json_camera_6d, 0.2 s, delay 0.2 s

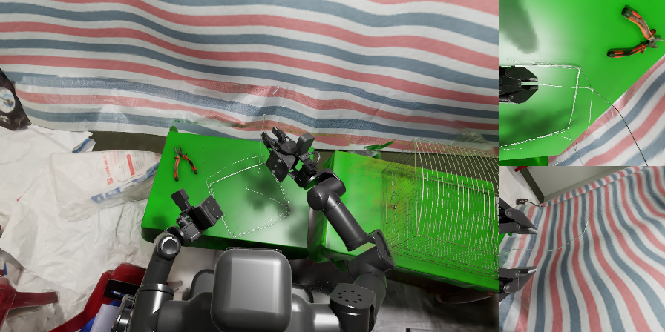R 75 -123 1198, -57 -72 40, 79 -33 52, 44. L -146 151 1320, 30 -32 90, 78 -46 -42, 4. Camera 1340, 1 -43 -90
{"right": {"position": [0.075, -0.123, 1.198], "rotation": [0.244, -0.607, -0.756, 0.788, -0.330, 0.519], "gripper": 0.044}, "left": {"position": [-0.146, 0.151, 1.320], "rotation": [-0.547, -0.829, -0.113, 0.783, -0.460, -0.419], "gripper": 0.004}}

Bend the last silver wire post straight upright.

{"right": {"position": [0.082, -0.114, 1.193], "rotation": [0.247, -0.608, -0.755, 0.788, -0.328, 0.521], "gripper": 0.044}, "left": {"position": [-0.146, 0.151, 1.320], "rotation": [-0.547, -0.829, -0.113, 0.783, -0.460, -0.419], "gripper": 0.000}}
